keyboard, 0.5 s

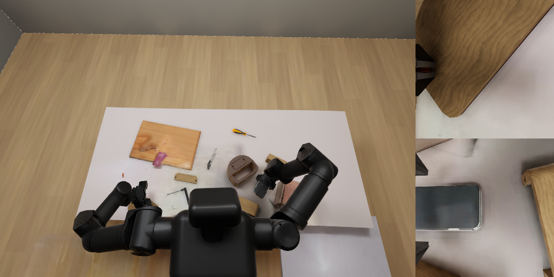R 328 1326 272, 0 100 0, -80 0 60, 77. L -385 1342 99, 5 92 -38, 99 0 13, 7. Camera 1375, -2 92 40, 100 2 0

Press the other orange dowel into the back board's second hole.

L> z13
